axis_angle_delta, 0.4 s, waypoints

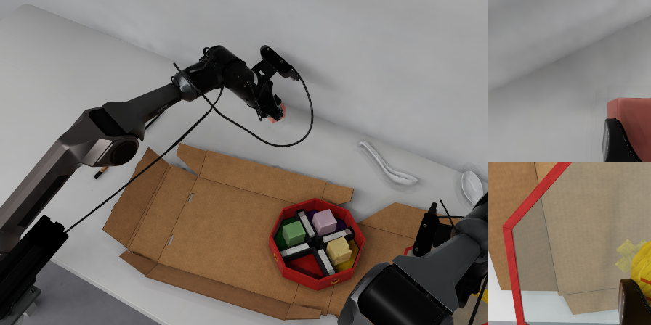R 326 -417 118, 4 -1 -100, 100 5 4, 24. L 581 39 72, 48 -26 -84, -48 -88 0, 32. Camera -201 -297 984, 54 28 -79, 46 -89 0

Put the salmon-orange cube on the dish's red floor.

right position: 0.0 0.0 0.0; rotation: -0.78 0.62 0.06 0.2; gripper: 1.0
left position: -3.1 -2.7 2.0; rotation: 0.65 0.51 0.57 1.0; gripper: 2.5
